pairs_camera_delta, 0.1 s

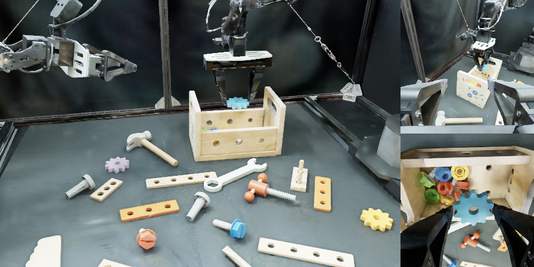R 88 -78 892, 1 89 46, 99 -7 11, 51. L -155 -140 763, 79 -7 61, 60 30 -74, 61. Camera 469, 0 -88 -47

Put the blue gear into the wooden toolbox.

R: position x=+0 y=+4 z=+2 rotation rx=-0.1 ry=+0.1 rz=-0.2 grip=-15 | L: position x=+0 y=+0 z=+0 rotation rx=+0.0 ry=+0.1 rz=+0.1
